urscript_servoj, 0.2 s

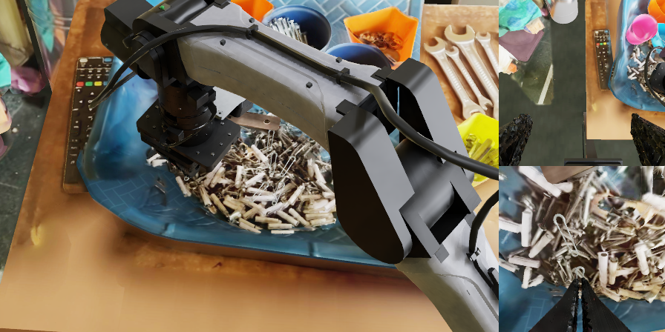R joints 50 143 130 -74 0 79, 319 97 33, 3 4 -100, -49 -87 -4, 6. L joints 12 77 98 -85 5 11, 272 324 296, 45 1 -90, 0 -100 -1, 94. Camera -119 -3 717, 54 4 -84, 6 -100 0
servoj([0.8674, 2.4926, 2.2671, -1.2958, 0.0029, 1.3760]) # right
rq_move(240) # right
servoj([0.2068, 1.3445, 1.7121, -1.4790, 0.0933, 0.1839]) # left
rq_move(0) # left

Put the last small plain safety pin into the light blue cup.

servoj([0.8320, 2.4835, 2.4007, -1.4212, 0.0095, 1.2430]) # right
rq_move(255) # right
